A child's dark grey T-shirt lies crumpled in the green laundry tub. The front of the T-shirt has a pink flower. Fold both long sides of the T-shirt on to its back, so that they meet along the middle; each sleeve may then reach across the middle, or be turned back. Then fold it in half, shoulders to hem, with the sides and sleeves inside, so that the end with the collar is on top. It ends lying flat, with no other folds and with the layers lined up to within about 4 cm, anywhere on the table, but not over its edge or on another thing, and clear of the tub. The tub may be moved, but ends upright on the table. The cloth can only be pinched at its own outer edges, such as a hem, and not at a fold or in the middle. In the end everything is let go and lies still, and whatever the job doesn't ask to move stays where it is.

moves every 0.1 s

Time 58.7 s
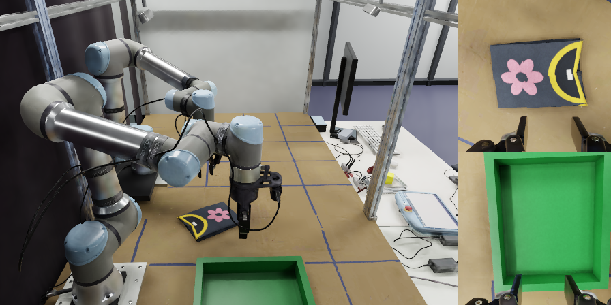C529 R509656425500600500499500400046 L476670518499600500413499451046

hold
hold
hold
hold
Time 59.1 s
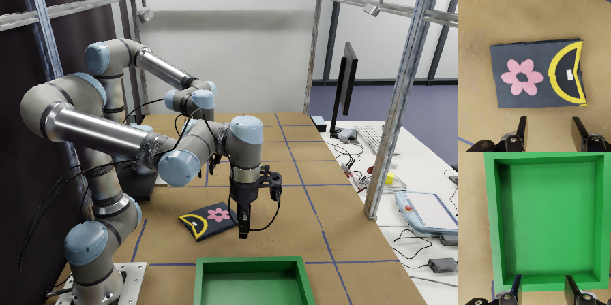C529 R509656425500600500499500400046 L476670518499600500413500451046

done
